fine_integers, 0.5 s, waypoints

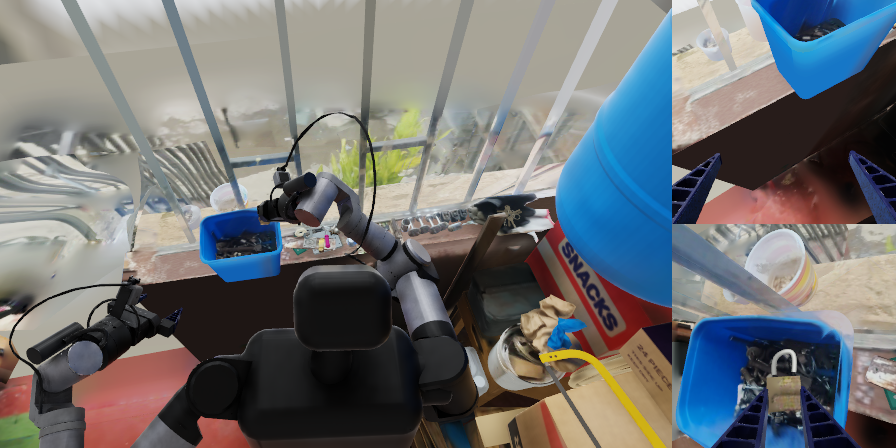R 484 168 206, 40 57 -71, 29 -82 -49, 26. L 242 421 192, 75 -29 -59, -38 -92 -4, 103. Camera -182 -5 1155, 56 -2 -83, -4 -100 0
48381,16833,20618,-24611,-2132,-6515,2609,24166,42109,19161,26245,-5503,13378,10340

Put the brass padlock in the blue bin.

47023,26261,19418,-24570,-2126,-6490,1446,24166,42109,19161,26245,-5503,13378,10340
